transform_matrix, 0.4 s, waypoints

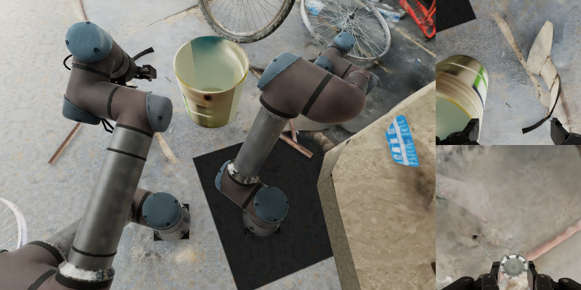R 591 -446 108, 15 19 -97, -80 60 0, 36. L 369 240 441, 49 0 -87, 1 100 0, 87. Camera -186 14 1043, 45 -3 -89, -5 -100 1
right matrix: -0.585 -0.798 0.146 0.591 -0.775 0.603 0.191 -0.446 -0.241 -0.002 -0.971 0.108; gripper: 0.036
left matrix: -0.871 0.013 0.491 0.369 0.012 1.000 -0.004 0.240 -0.491 0.002 -0.871 0.441; gripper: 0.087

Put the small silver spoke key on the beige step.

right matrix: -0.788 -0.583 0.198 0.440 -0.565 0.812 0.145 -0.572 -0.246 0.002 -0.969 0.143; gripper: 0.000
